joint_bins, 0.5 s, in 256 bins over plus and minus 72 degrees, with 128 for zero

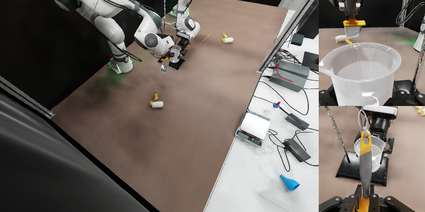R joints -115 30 113 -154 18 133 -114, 365 -392 181, -13 64 -75, 98 19 -1, 17. L joints -65 55 6 -85 -127 134 143, 335 -253 74, -11 -95 -30, -99 11 0, 85. Camera 844 -1138 868, -35 42 -84, 83 56 -6

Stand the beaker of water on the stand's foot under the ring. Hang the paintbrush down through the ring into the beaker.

128 129 128 128 127 128 129 1 128 128 128 128 128 128 128 130
